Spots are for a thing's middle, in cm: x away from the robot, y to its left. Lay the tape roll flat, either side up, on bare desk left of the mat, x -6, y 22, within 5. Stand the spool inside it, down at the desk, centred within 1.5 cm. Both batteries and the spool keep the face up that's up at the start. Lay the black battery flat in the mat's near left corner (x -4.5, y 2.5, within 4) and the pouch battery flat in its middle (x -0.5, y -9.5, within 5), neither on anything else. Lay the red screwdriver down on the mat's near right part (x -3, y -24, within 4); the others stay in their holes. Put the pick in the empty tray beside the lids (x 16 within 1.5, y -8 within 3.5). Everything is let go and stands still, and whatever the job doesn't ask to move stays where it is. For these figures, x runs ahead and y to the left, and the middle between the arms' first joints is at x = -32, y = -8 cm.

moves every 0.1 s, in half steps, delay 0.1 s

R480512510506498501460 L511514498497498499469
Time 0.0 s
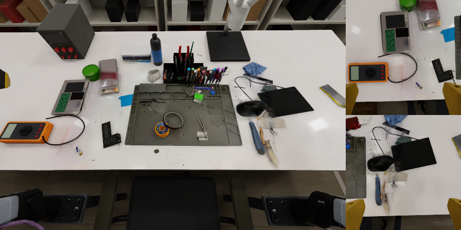C563 R612562302502587549600499498093 L390565304501589546600500497093

R459524518512496500460 L521528496493496500469
R440534528519494500460 L527536495490492499484
R435524535529494501465 L531532497494490499500
R440514544537498498476 L529528498496488498500
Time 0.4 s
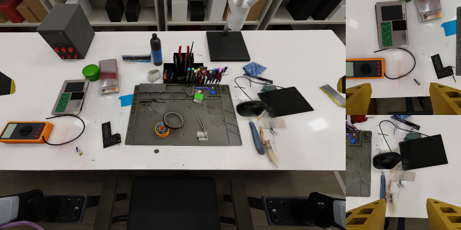C563 R603570303497588548600501504035 L393570303501592540600500498062

R464496541532504499492 L519516500502488499500
R464496544533504501500 L521514499502488499500
R457500548535504500500 L525520499500488500500
R441514546535500500500 L535530495496488498500
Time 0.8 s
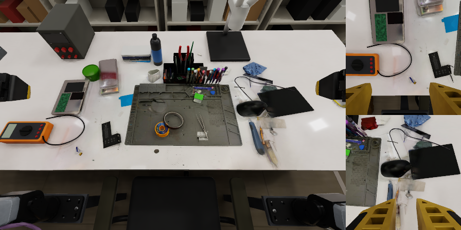C563 R595576307495583555600501507019 L398576303500594535600499501062

R457500541532502502500 L526520496499488498500
R461494547534504502500 L524522497499486498500
R455494549539502502500 L527526498497486499500
R439506549540498504500 L535536495494486499500
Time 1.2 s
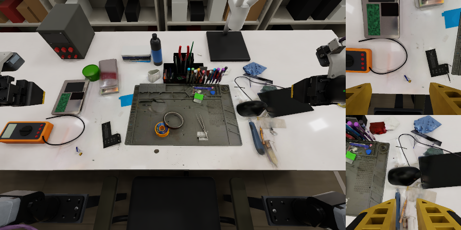C563 R586583311493578562599501511019 L402582301499595530600499505062

R455496542534502502500 L525526499496488498500
R457488548538504505500 L523528500496486498500
R450488552541502505500 L527534502494486499500
R437506553538500505500 L537546498490486499500
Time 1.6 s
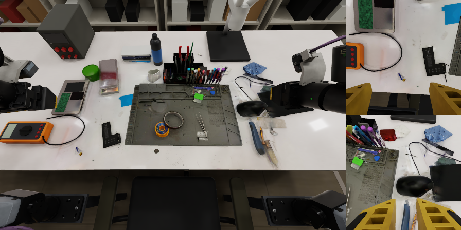C563 R576588314490572569599500515019 L407587300499596527600498509062

R453500546531502504500 L528538499490488499500
R452498551532502506500 L526538500490486499500
R448498553535502507500 L528540499490486499500
R434508553537500507500 L536550497488486500500
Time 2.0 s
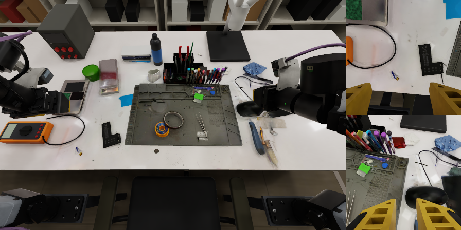C563 R568594319486565575598499519019 L412593299499598521599498513062

R449502543532500506500 L527540498490488499500
R448496546533502508500 L527538498490488499500
R444490551537502510500 L529540498492486498500
R429502553539498509500 L536550494487488498500
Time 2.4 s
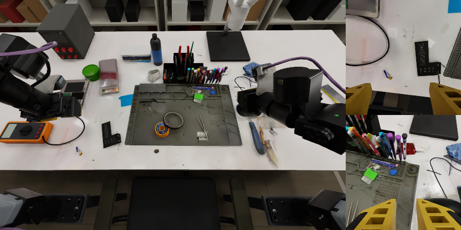C563 R558600323483557580597497522019 L417600299499599515598499517062

R448500541532500506500 L529542494490488499500
R449494543533500508500 L530540495490488499500
R444488546537500507500 L534540493489488497500
R431500548537496507500 L541550491486488497500
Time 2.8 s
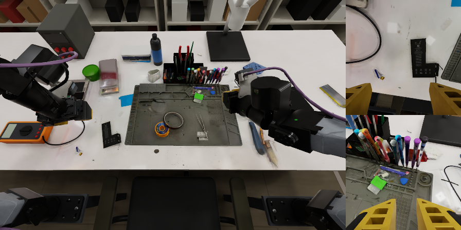C563 R549606328480550584597497525019 L421606298498599511598500522062

R448498537531498504500 L531542490486490497500
R454490543533498508500 L531544490486488497500
R455480549536500508500 L531542490488488496500
R457484548533500508500 L532542487488490496500
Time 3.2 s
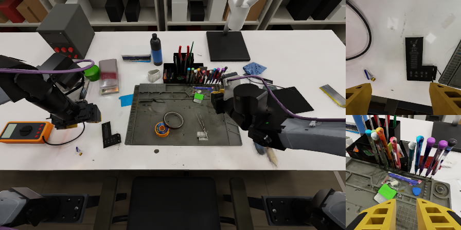C563 R541612332476542588596496528019 L425613298497600506597501526062

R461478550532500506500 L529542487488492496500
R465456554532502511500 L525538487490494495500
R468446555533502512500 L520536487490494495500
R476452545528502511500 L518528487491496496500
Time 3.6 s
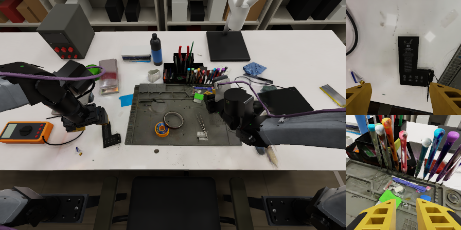C563 R536617337474536590595494530019 L428618298498600503596501529062

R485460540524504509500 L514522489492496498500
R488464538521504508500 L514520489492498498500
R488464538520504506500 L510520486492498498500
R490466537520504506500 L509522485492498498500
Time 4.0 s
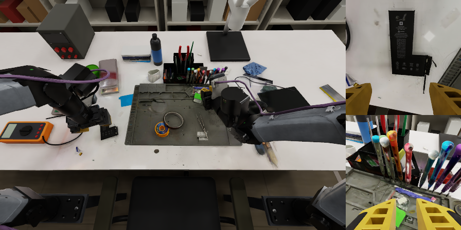C563 R533616341473530591595495530019 L430621298498600503595501530062

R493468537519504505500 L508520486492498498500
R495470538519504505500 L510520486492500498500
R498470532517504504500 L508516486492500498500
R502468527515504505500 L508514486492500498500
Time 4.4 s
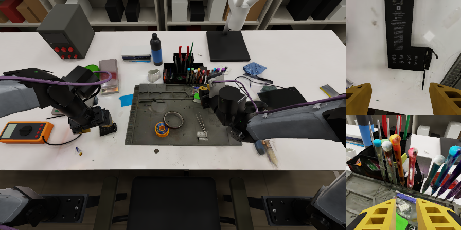C563 R532617343473527592595494530019 L430623299499600502595501530062

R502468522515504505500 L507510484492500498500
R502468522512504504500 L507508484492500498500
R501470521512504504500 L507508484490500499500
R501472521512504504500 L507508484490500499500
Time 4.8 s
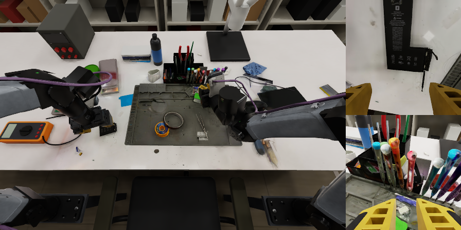C563 R532616343473526593595494530019 L430623299499600503595500530062

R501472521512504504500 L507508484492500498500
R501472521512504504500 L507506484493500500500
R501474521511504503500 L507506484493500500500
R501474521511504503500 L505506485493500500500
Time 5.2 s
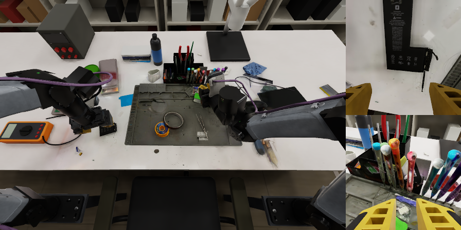C563 R531616344473525593595494530019 L430624299499600502595500530062

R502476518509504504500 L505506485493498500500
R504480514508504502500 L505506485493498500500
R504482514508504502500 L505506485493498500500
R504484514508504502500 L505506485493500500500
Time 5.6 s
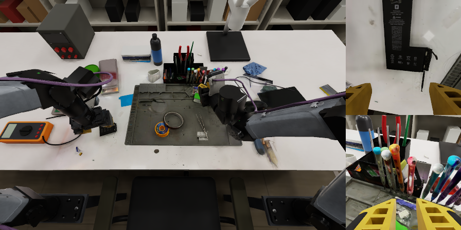C563 R531615344473524593595494530019 L430624298499600502595500531062

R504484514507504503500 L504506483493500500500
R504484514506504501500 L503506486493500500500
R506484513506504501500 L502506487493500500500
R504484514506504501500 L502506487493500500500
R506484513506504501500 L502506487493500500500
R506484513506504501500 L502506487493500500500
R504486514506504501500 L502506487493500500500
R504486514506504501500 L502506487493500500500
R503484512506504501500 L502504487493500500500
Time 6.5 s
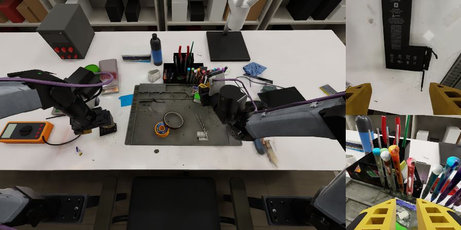C563 R531615345473523593595494529019 L431624298499600502595500531062

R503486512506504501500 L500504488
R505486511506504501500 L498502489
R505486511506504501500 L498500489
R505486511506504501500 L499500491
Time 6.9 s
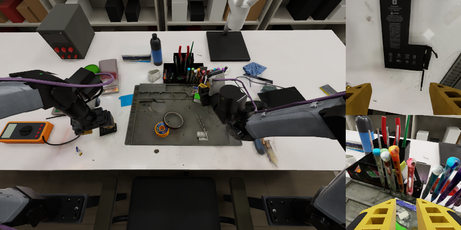C563 R531614345473523593595494529019 L431624298500600501595500531062

R505486511506504501500 L497500492
R504482521508504502500 L488502512
R503480528508504502500 L478504533497498502500
R502480534508504502500 L469508557498496501500
R502486529507502500500 L464506579
R499490522 L474498568
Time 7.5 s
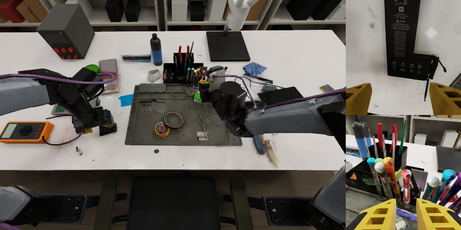C563 R532612349474520594596495527019 L428628301498600497594503533062

R497494518 L486510546505504497500
R495494519506500501500 L496520531505506497500
R494494518 L499518524506504499500
R494498518 L496522521506504499500
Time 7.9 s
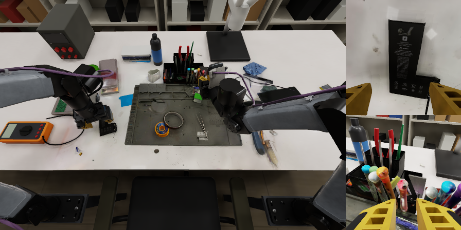C563 R532611352475519595596494526019 L426630306498600496594503534062

R494498518 L495524515506502499500
R495496515 L493520511
R494498513 L493520511
R494502513 L494518513
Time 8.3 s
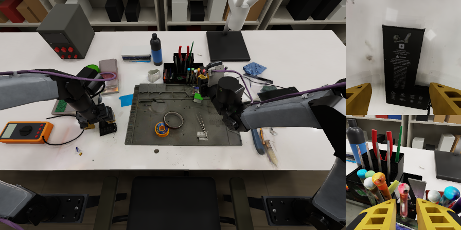C563 R531611354476518595597494526019 L427634307499600498594502534062

R492502514 L493520511
R492504514 L491522508
R493504511 L491520508
R495504510 L493520507
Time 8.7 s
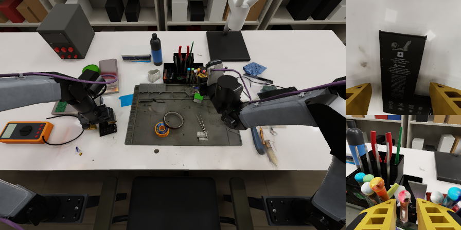C563 R531611355476517596597494525019 L427636307499600498594501534062

R495506508 L491522505
R497506507 L490522504
R496506505 L490522504
R498504504500496500481 L490522504500502500462
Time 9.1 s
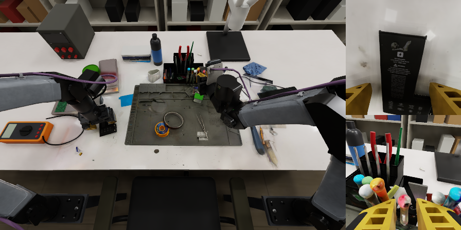C563 R531611356476516596597494525019 L427636307499600498594501534061

R498506504500496500481 L490522504500502500462
R503504505502500499491 L487520501499502503481
R503504505500500500491 L486520499498502504488
R503504505500500500492 L486520499498502504488
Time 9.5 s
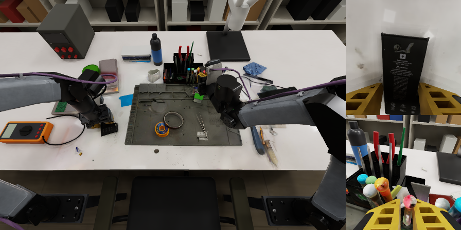C563 R530611356474517595596495527009 L427636308501600499594500534037

R503506505 L486520499498502504488
R503504505 L486520499
R503504505 L486520499
R503504505 L486520499
R503504505 L486520499
R503504505 L486520499
R503504505 L486520499
R503504505 L486520499
R503504505 L486520499
R502484499 L486508499
R503462493499500498492 L487494501
R502440485496498498492 L487478501
R504418476 L489460505
R510416452489500497492 L490436504
R518414430487502498491 L495416508501504502490
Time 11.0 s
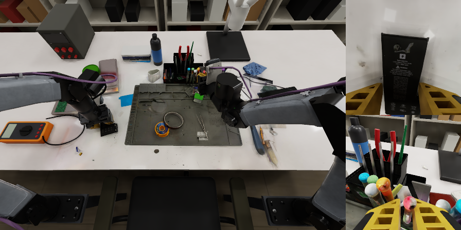C563 R530611355473522594596494529009 L427635307500600498594501534037

R522418425478506499491 L508410505503508501490
R524422424473510498491 L521412499503510501490
R524424424466512498491 L537420491503514501490
R522424425463514497491 L553428486503518501490
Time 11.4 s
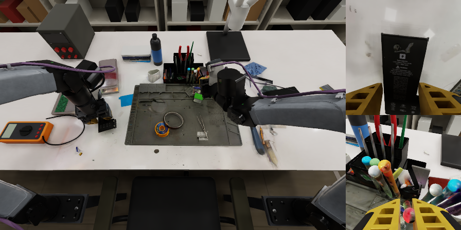C563 R532613350474539588595495530009 L429628309500600497595501532037

R521424424459512495491 L562442485503520501490
R519428420458512493491 L564454486503518501490
R515450422453510492492 L567466487503516501490
R519506425442508486492 L570476487501516502490
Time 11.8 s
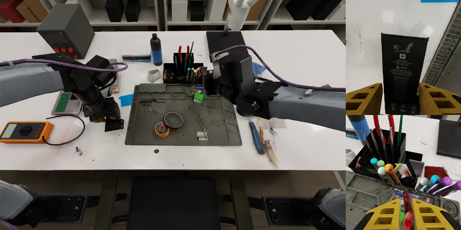C563 R533602343478553582596499526009 L441622307500600499598500520036

R526548416433506483492 L571484489499516503490
R523556411430504482492 L570486492499516503490
R519558413429504485492 L567486491499516503490
R518560416428504483492 L563486492499514503490
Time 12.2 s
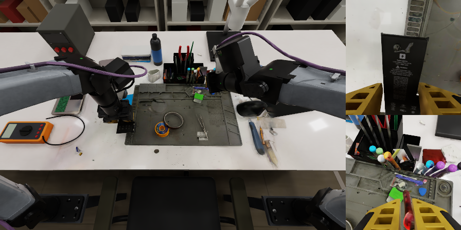C563 R535602338484572568597501523009 L453621305500600499600500509036

R521564412428504483492 L559490492499514503490
R523562411428504483492 L554494492499512503490
R526560409428506483492 L537504496499508503490
R529556409428506483492 L524512497501506502490
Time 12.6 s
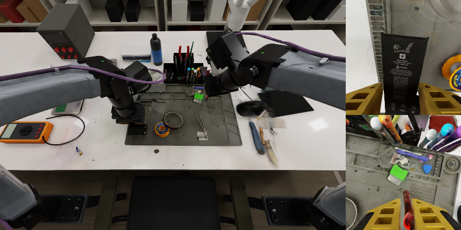C563 R535608331489588546598501521009 L464622303500600499600500501036

R530554408428506483492 L510520501
R532552407427506484492 L506526506
R533556402426508482492 L504534507
R538568390419506479492 L504538507
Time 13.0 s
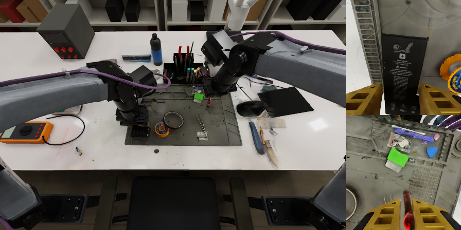C563 R535612329491596527598504518009 L465626302499600498600501499036

R540580374411504477492 L505534509
R539576373420502477492 L508522509
R539574370426502475492 L506510510
R541572369432500474492 L505504509
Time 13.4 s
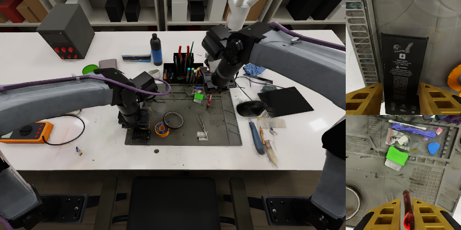C563 R535613330490598516599508515009 L465630302499600498600501499036

R540572374437500473492 L504502507
R541584369423500470492 L503512505
R542584370426500471492 L503510505
R543582375430500470492 L502510503
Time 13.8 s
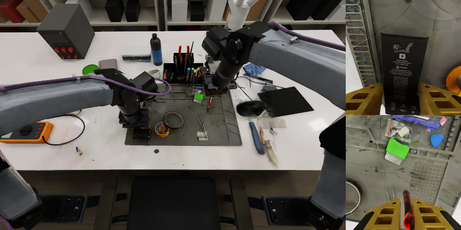C563 R535614328490599510599509515009 L466631302499600498600501499036

R543580372433500471492 L502506503
R543580375434498470492 L502504503
R541580376436498469492 L502502503
R541578380439498470492 L502502503
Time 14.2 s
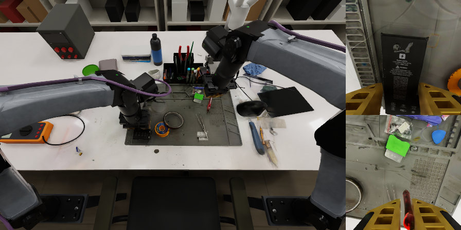C563 R535614328489599507599510514009 L466632302499600498600501499036

R542578382439498470492 L500502504
R542578382441498469492 L502502503
R543578384441498469492 L500502504
R542578385441498469492 L500502504
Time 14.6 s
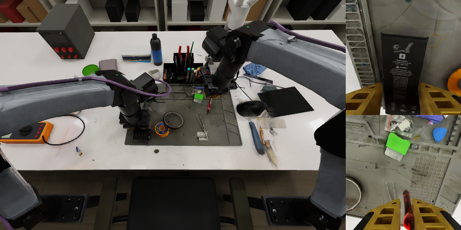C563 R535614327489599506598510514009 L466632302500600498600500499036

R542578385441498469492 L500502504
R542578385441498469492 L500502504
R544594381438498468492 L502508503
R544594381438498468492 L500508504
R544594381438498468492 L500508504
R542592382438498468492 L500504504
R542590382438498468492 L500502504
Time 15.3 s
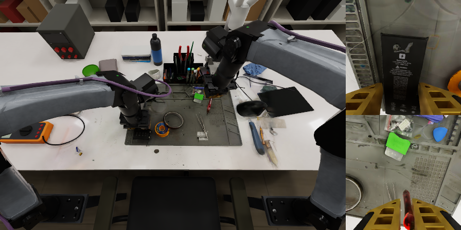C563 R535614327489599506598510514009 L466632302500600498600500499036

R542592382438498468492
R544594381438498468492
R544594381438498468492
R542594382438498468492
R542590382438498468492
R542592382438498468492
R544594381438498468492
R544594381438498468492
R544592381438498468492
R500500500500500500492 L500500500
hold
R501504494
R500506488
R500506488
R501506486493498497492
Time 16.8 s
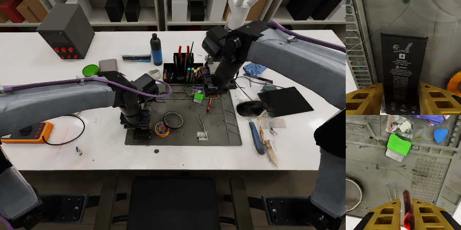C563 R535614328488599506598511514009 L466633303500600499600500499036

R503508482492498495492
R503508482492498495492
R505508481492498495492
R505508481491498496492
R505508481492498495492
R505508481492498495492
R506484475496500490492
R508460471501500486492 L500502500
R512438455501500478492
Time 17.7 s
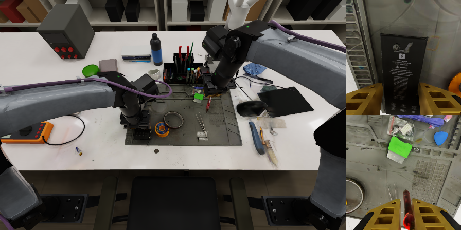C563 R535613329488599508598511514009 L466633303499600499600501499036

R520426434499500475492 L500504500
R529454395486500473492 L501504502
R539476370476500477492 L501504502
R546482373477502481492 L501504502
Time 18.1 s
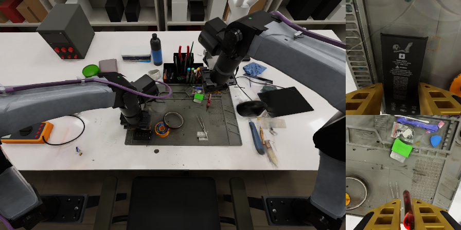C563 R534608326493599511599505515009 L466633302499600499600500499036

R546494380472502485492 L500506500
R537510385471502487492 L498508501
R532532391464502487492 L498508501
R525544395460500489492 L501508502
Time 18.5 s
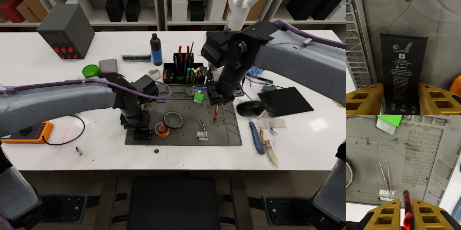C563 R539611314499600502599500514009 L466634302500600499600500499036

R511536427465500493492 L501508502
R507534451469500496492 L498510501
R504538472472500493492 L498510501
R502550480470500493492 L498510501
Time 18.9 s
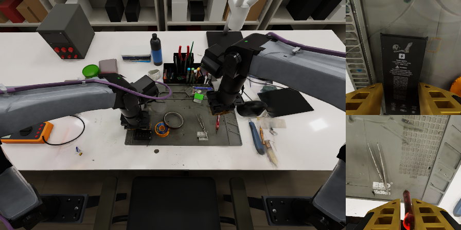C563 R540616309501600493599500514009 L466634303500600499600500499036

R503562486469500491492 L499510503
R503574489469498491492 L498510501
R501582490471498492492 L498512501
R502590487473496491492 L498512501
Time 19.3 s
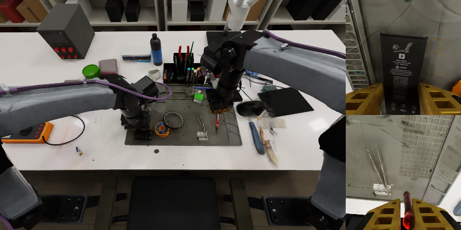C563 R540617312500599485599502513009 L466635303500600499600500499036

R502584480477496489492 L499510503
R502588477478496488492 L499508503
R503588470478496488492 L498508501
R504586469478496488492 L498508501
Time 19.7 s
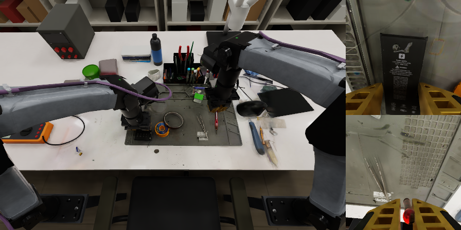C563 R540622315498598482599504511009 L466636303500600499600500499036

R507574465480496487491 L498508501
R510564466480494487492 L498510501
R510556466481494488492 L498510501
R511554468481496488492 L498510501
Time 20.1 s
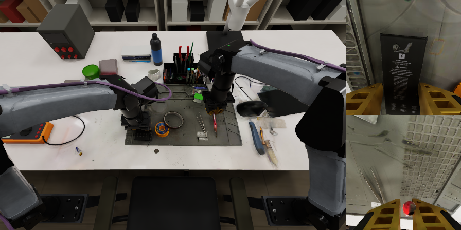C563 R539628315499598479599503512009 L466636303500600499600500499036

R510552470484496489492 L496512500
R510546470484496489492 L496512500
R510540470486494490492 L496512500
R509534469486494490492 L496512500
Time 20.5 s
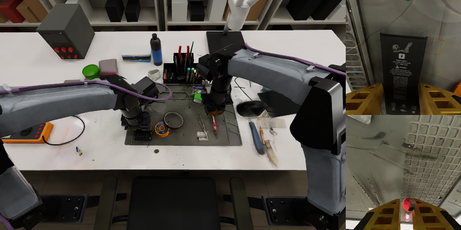C563 R539631315500597477599503512009 L466636303500600499600500499036

R510530470486494490492 L496512500
R510530470486496490492 L496512500
R510528470486496490492 L497512499
R510528470489496490492 L496512500
R510526470489496490492 L496512500
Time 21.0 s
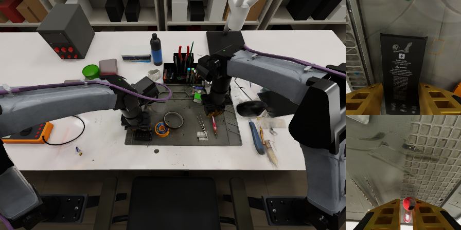C563 R539632315500597477599503512009 L466636303500600499600500499036

R510526470489496490492 L497510499
R510526470489496490492 L497512499
R510526470489496490492 L496512500
R510526470489496490492 L496510500
R512524474489496490492 L497510499
R510522475489496490492 L497512499
R510522475489496490492 L496512500
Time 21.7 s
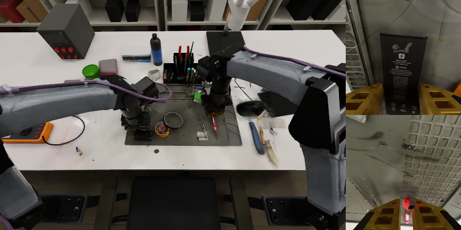C563 R539632314500597476599503512009 L466636303500600499600500499036

R510528475489496490492 L496512500
R510534475489496490492 L497512499
R510532475489496490516 L497510499498500504514
R510532475489496490516 L496512500498500504514
R512526474489496490512 L497510499497500502511
R516514469489496490500 L492512498496500505500
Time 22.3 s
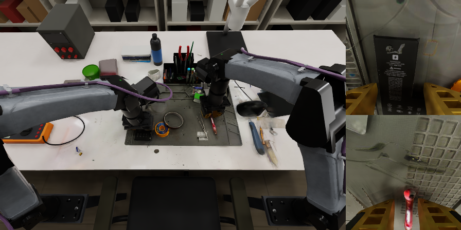C563 R538635316500597477599503512023 L467636303501600500600499498049

R516514469489496490500 L491512496496500505500
R516514469489496490500 L491512496496500505500
R514488470494496490500 L491500496496500505500
R515462472499496491500 L491490496496500505500
R514434477507488493500 L491482496496500505500
R513406480513482494500 L491474496496500505500
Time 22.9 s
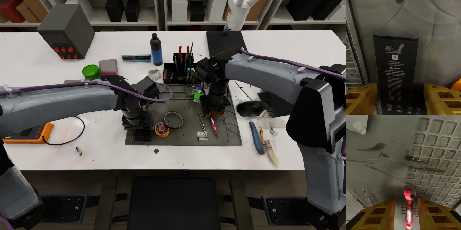C563 R538635316500597478599503512023 L467636303501600500600499498049

R512398481514482496500 L491470496496500505500
R510398482513470499477 L492454498
R513410483512460497477 L496440500
R514424484510450496493 L499428503499502503500
